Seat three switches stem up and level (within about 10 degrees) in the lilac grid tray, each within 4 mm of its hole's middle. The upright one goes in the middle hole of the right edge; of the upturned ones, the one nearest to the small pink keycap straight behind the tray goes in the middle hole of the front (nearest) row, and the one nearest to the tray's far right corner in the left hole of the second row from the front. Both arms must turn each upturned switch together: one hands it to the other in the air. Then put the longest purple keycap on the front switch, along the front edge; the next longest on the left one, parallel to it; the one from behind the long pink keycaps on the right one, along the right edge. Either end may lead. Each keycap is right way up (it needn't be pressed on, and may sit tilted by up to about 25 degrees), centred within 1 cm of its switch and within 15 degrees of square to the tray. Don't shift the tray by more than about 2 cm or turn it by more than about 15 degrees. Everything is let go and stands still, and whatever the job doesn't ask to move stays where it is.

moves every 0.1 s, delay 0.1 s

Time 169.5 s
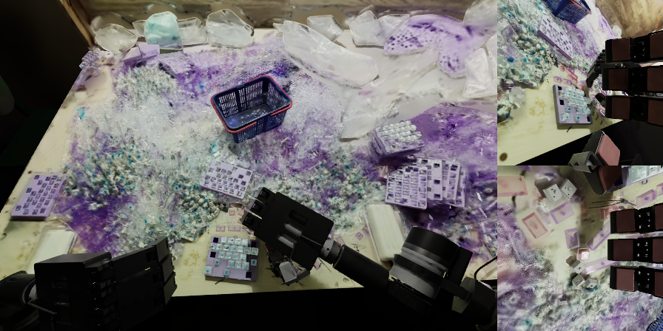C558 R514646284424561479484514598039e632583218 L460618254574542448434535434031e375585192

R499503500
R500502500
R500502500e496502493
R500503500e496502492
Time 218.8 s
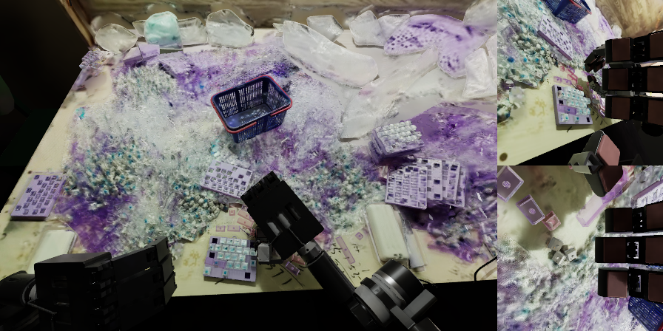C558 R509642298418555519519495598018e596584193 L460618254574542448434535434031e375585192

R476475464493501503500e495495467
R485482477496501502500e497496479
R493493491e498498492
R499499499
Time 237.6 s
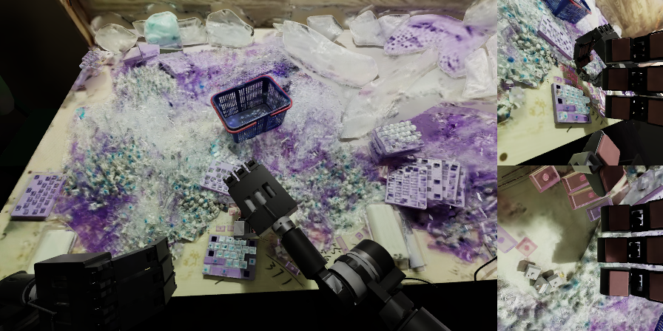C558 R501647305421561509525518595021e590583204 L460618254574542448434535434031e375585192

hold
hold
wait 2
R500501500
R500502500
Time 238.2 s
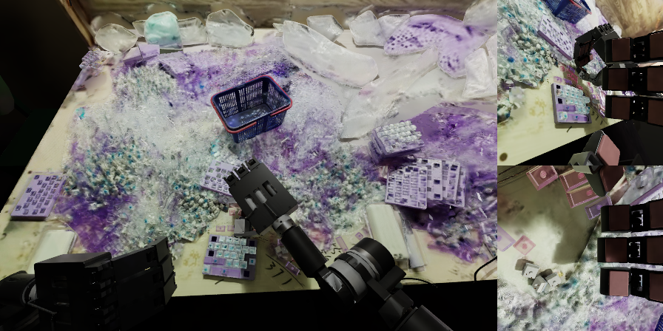C558 R501647306421560509525518595021e590583205 L460618254574542448434535434031e375585192

R500502500
R500502500
R499502501
R499503501
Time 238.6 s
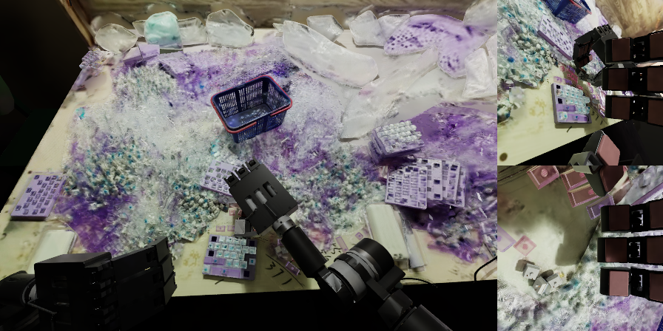C558 R501648306421561509525518595021e590583205 L460618254574542448434535434031e375585192

R500502500
R500502500
R499502500
R499502500
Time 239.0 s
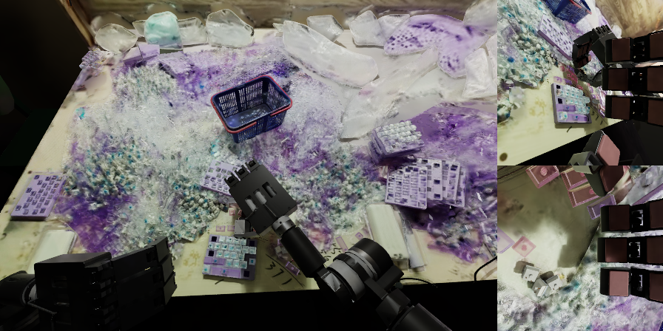C558 R501649306421560509525518595021e589583206 L460618254574542448434535434031e375585192

R500503501
R500503501
hold
R499502500
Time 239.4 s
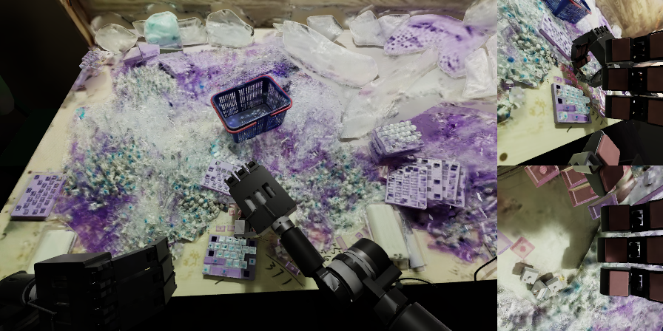C558 R501650306421561509525518595021e589583206 L460618254574542448434535434031e375585192

R500502500
R500502500
R500502500
R500502500
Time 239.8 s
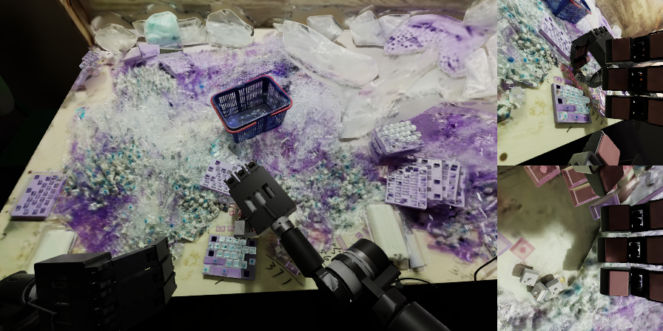C558 R501651306421560509525518595021e589583207 L460618254574542448434535434031e375585192

R500502500
R499502500
R499502500
hold
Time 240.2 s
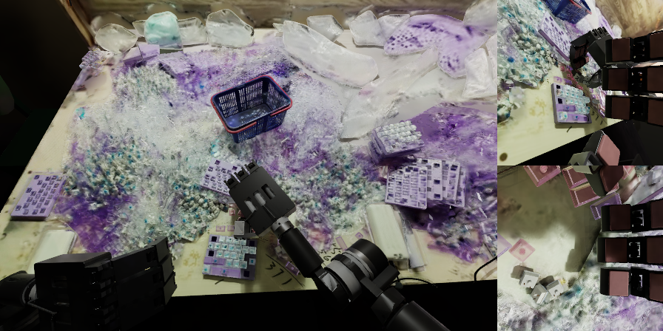C558 R501652306421560509525518595021e588583207 L460618254574542448434535434031e375585192

hold
hold
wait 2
R504500499500496500500
R508500498500493500500
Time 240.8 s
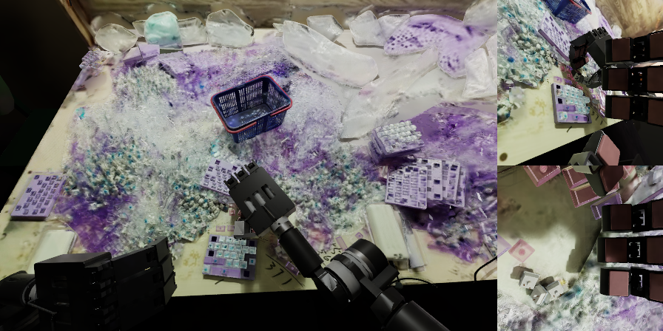C558 R501652306421560508524518595021e590583208 L460618254574542448434535434031e375585192

R511501498501492499500
R510501498501492499500
R507500500501495499500
R506500500501496499500
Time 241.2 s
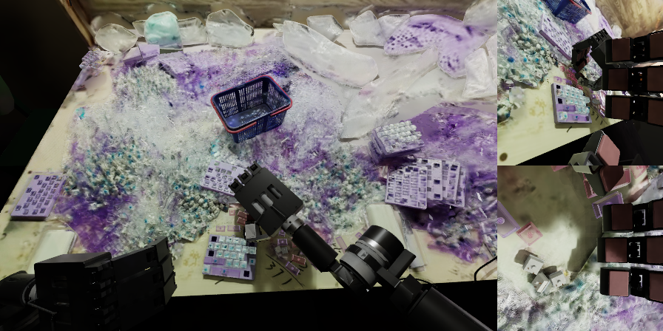C558 R504652305420560500513518598021e601585213 L460618254574542448434535434031e375585192

R506500498500495500500
R507500499500495500500
R506501499501495500500
R505501499501495500500
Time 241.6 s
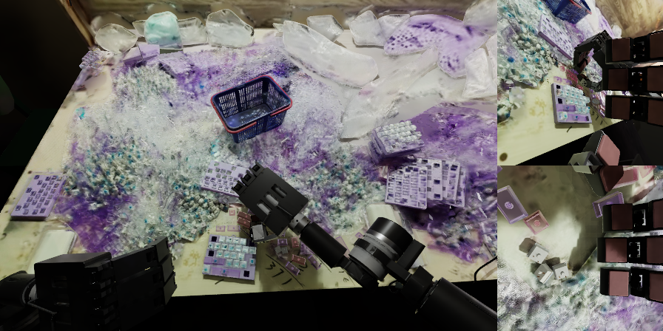C558 R506652304420560494506518598020e608585217 L460618254574542448434535434031e375585192

R505500499500495499500
R505500500500495499500
R504500499500496500500
R504500499500497500500
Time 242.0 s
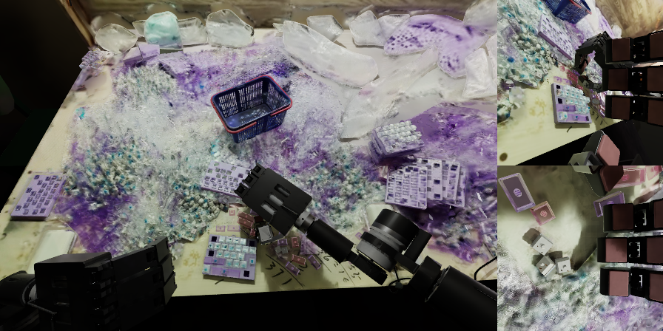C558 R508652303421560488499518598020e614584222 L460618254574542448434535434031e375585192

R503500500
R503500500501498500500
R502500499500497500500
R503500500500497499500
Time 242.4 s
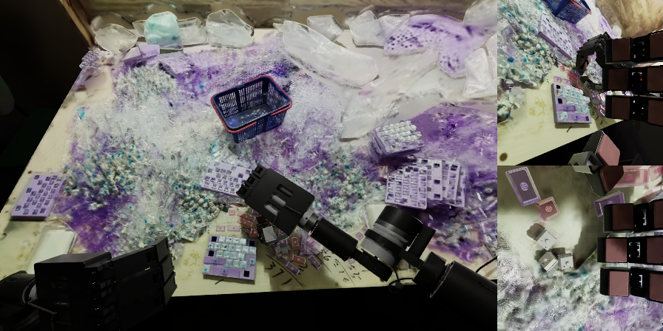C558 R509652303422560485495518598021e617583224 L460618254574542448434535434031e375585192

R503500500
R502500499500498500500e502500499
R502500499500497500500
R503500500501497500500
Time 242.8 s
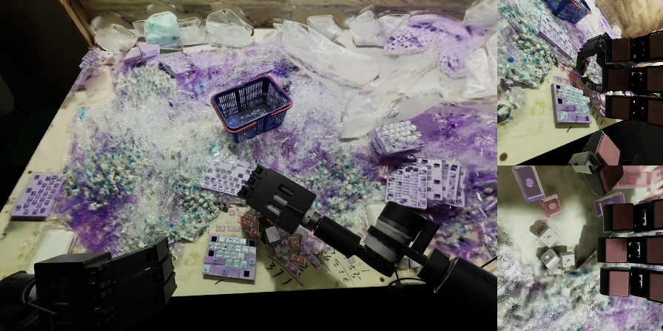C558 R510652303422560482491518598021e619583226 L460618254574542448434535434031e375585192

R503500500
R503500500500498500500
R502500499500497500500
R503500500
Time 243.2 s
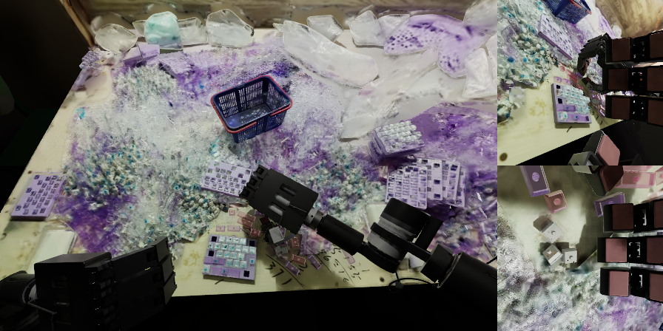C558 R511652302423560479487518598021e621582228 L460618254574542448434535434031e375585192

R502500500500499499500e499501496
Re498502495
hold
hold
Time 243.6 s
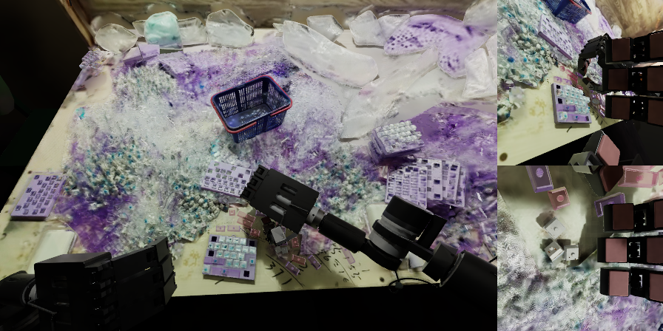C558 R512652302424561478486518597021e621582228 L460618254574542448434535434031e375585192

hold
hold
hold
hold
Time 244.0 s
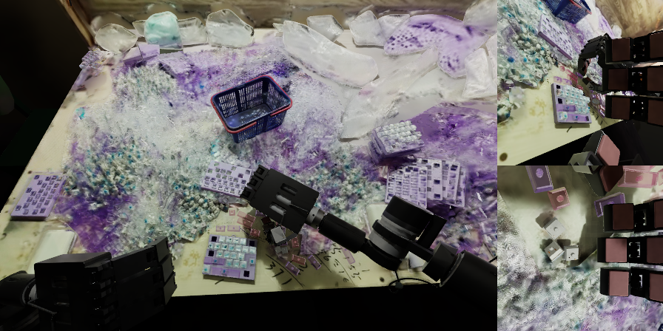C558 R512652302424561478486518597021e621582228 L460618254574542448434535434031e375585192

hold
R500501500
R500502500
R501501497500497500500
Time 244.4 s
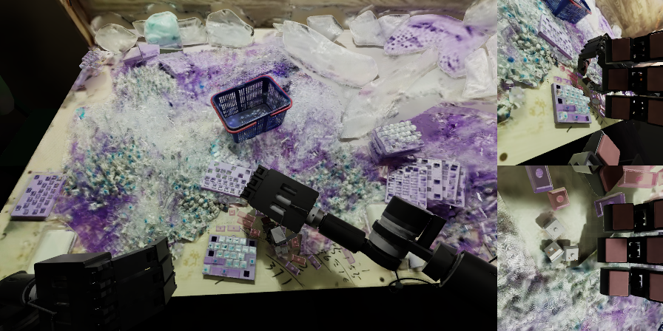C558 R512653302424561478486518597021e621582228 L460618254574542448434535434031e375585192

R503501494500494500500
R504501495500493500500
R504501495500493500500e505498503
R504501495501493500500e503500499
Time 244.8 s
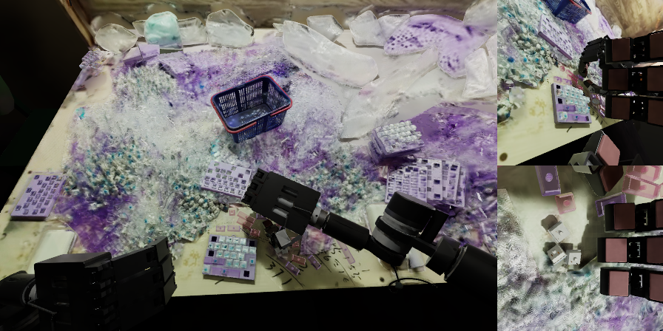C558 R513653300426560471477518596021e624580231 L460618254574542448434535434031e375585192

R504501495501494500500
R504501495500494499500
R504501495500494499500
R503500498501496500500e498502495
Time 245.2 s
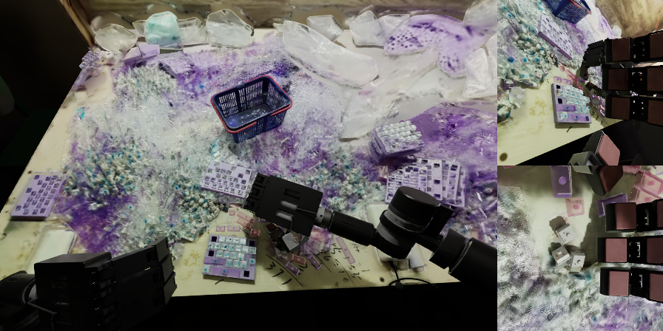C558 R514653297429560464468518593021e626580232 L460618254574542448434535434031e375585192

Re495504492
hold
R500498500
R500495500
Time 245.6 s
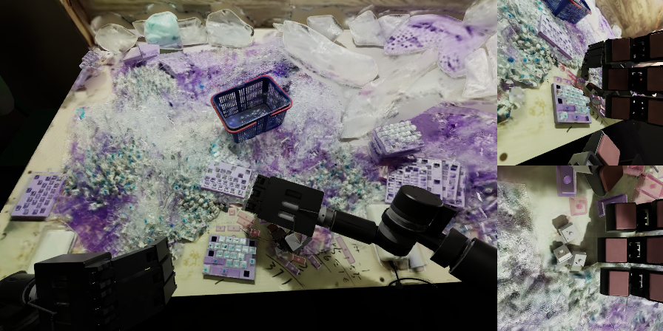C558 R515653297430561463466517592021e625580231 L460618254574542448434535434031e375585192

R500492500
R500490500e503502494
R500490500e502502493
R500490501
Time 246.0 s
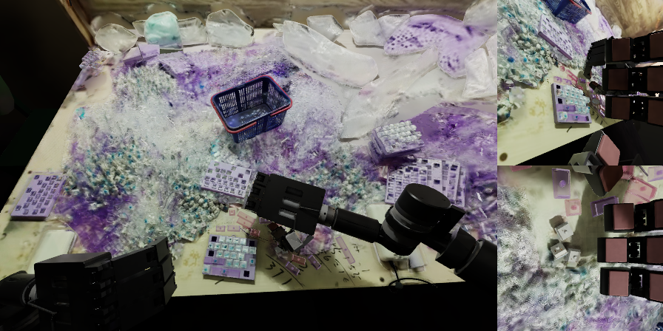C558 R514649297430560462466517592021e627580231 L460618254574542448434535434031e375585192

R501494501
hold
hold
hold
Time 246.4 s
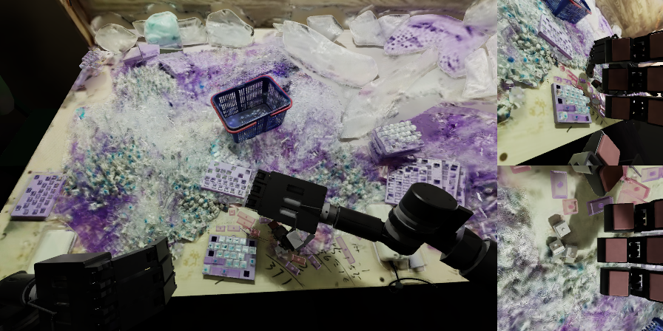C558 R515647297430561463466517592021e628580230 L460618254574542448434535434031e375585192

R500499501502505501526
R500498502505510501526
R500499499505511502506
R500499499505511502500
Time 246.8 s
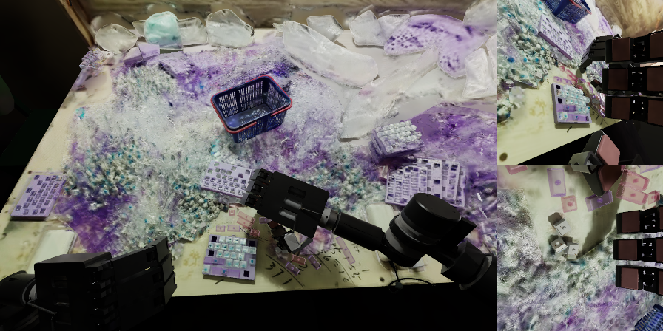C558 R515646298426562473475511596046e626582223 L460618254574542448434535434031e375585192

R500499499504511502500
R499498499504511503500
R500500500505511503487
R500502500505511502487
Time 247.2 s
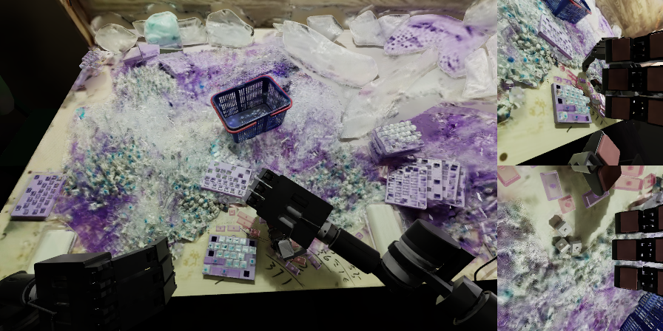C558 R515645299421561492491501600039e617586207 L460618254574542448434535434031e375585192

R499502499501506502500
R498501498501506502500
R501500502505510501500
R499502499502506502500
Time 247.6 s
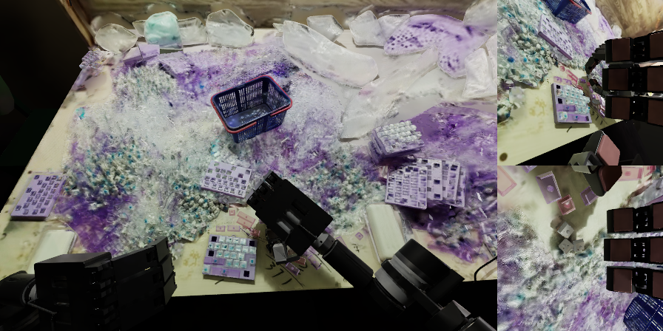C558 R516646300420560506504495600032e607586198 L460618254574542448434535434031e375585192

R499502499502506502500
R500501502505510501500
R499502499502507502500
R498500499
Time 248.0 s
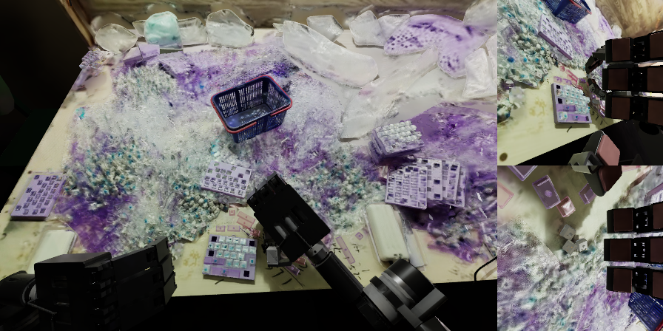C558 R516646300420558519515489598032e597585193 L460618254574542448434535434031e375585192

hold
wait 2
R500501500
R500502500
R499503500500499500500
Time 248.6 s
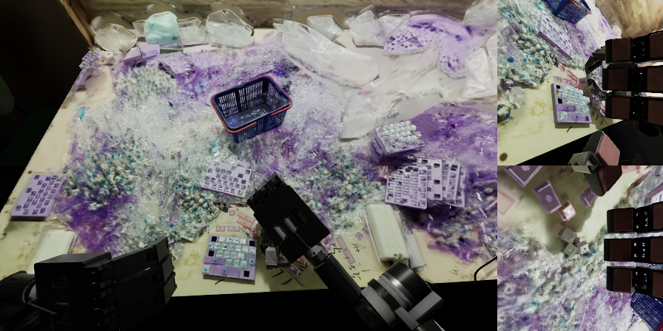C558 R515646300420557519516490598032e596584193 L460618254574542448434535434031e375585192

R499503500
R500502500
R500502500
R500503500500499500500
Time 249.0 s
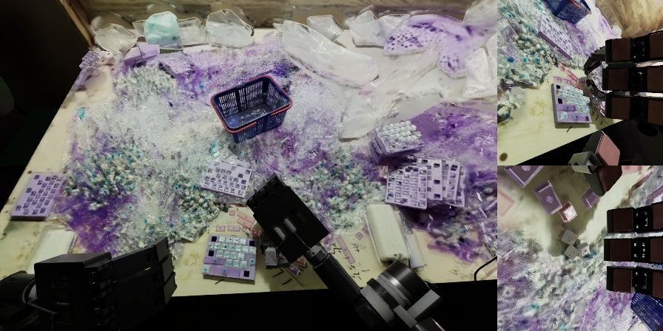C558 R515647300420557518515490598032e596584194 L460618254574542448434535434031e375585192

hold
R500502500
R500502500
R500502500
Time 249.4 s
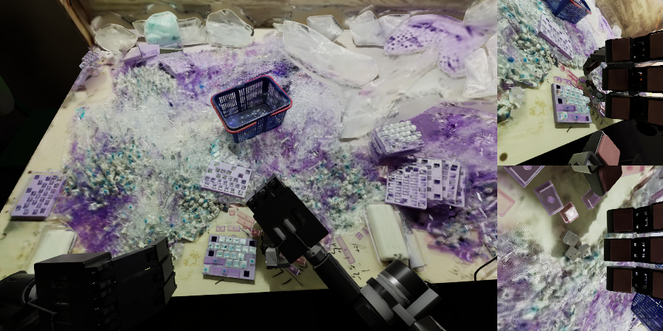C558 R515648300420557518515490598032e596584195 L460618254574542448434535434031e375585192

R500502500
R500503500
R500503500
R500502501
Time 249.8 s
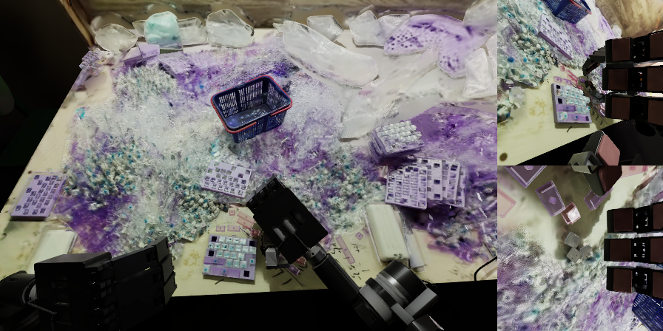C558 R515649299420557518515490598032e595584195 L460618254574542448434535434031e375585192

R500502501
R500502500
R500503500
R500503500
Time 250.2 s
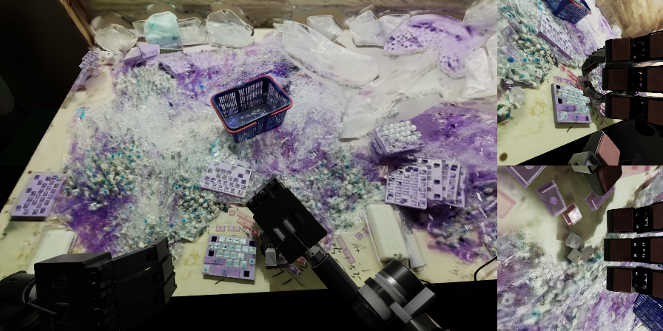C558 R515650300420557518515490598032e595584196 L460618254574542448434535434031e375585192

R500502500
R500502500
R500502500
R500502500
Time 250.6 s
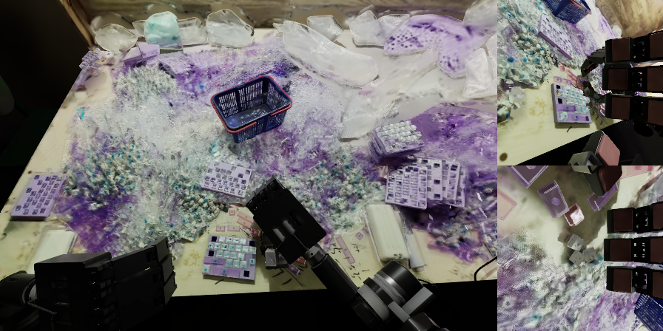C558 R515651300420557518515490598032e595584197 L460618254574542448434535434031e375585192

R500502500
R500502500
R500502500
R500500500
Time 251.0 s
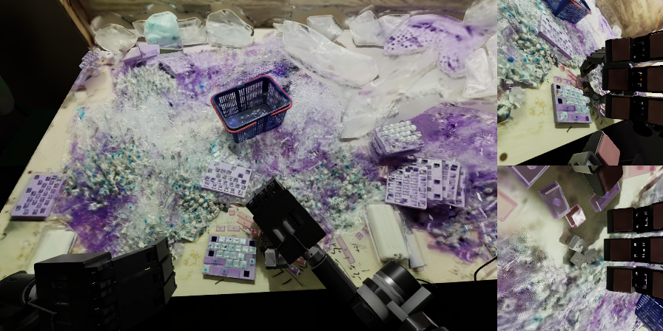C558 R515652300420557518515490598032e594584198 L460618254574542448434535434031e375585192

hold
hold
hold
hold
